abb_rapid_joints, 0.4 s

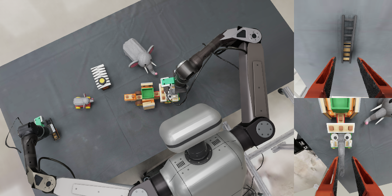R joints 49 148 -46 3 -89 37, 326 -132 230, 5 1 -100, 91 -42 4, 31. L joints -26 124 -117 2 73 -6, 461 565 59, 0 0 -100, -2 -100 0, 50. Camera 151 139 1281, 18 -10 -98, -49 -87 0
T_ROB_R: MoveAbsJ [48.5,148.2,-46.2,2.9,-88.7,36.6], vmax, fine, tool0;
T_ROB_R: g_MoveTo 30.9;
T_ROB_L: MoveAbsJ [-25.7,124.0,-117.0,1.8,73.0,-6.3], vmax, fine, tool0;
T_ROB_L: g_MoveTo 50.4;

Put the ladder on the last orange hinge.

T_ROB_R: g_MoveTo 29.8;
T_ROB_L: MoveAbsJ [-23.2,125.5,-119.5,1.8,70.7,-5.4], vmax, fine, tool0;
T_ROB_L: g_MoveTo 51.5;
